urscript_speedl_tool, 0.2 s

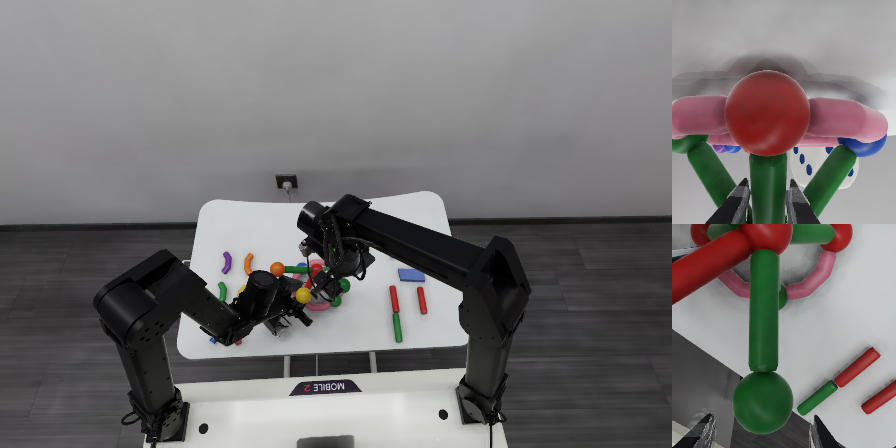R 14 750 339, 1 100 0, 71 -1 70, 46. L -79 868 377, 56 61 56, -70 -1 71, 17. Camera 925, 0 84 54, 100 1 0

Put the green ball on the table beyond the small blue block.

speedl(in_tool([-0.003, -0.001, 0.058, 0.00, -0.01, 0.01]), a=5) # right
rq_move(111) # right
speedl(in_tool([0.000, 0.000, 0.000, 0.00, 0.00, 0.00]), a=5) # left
rq_move(255) # left
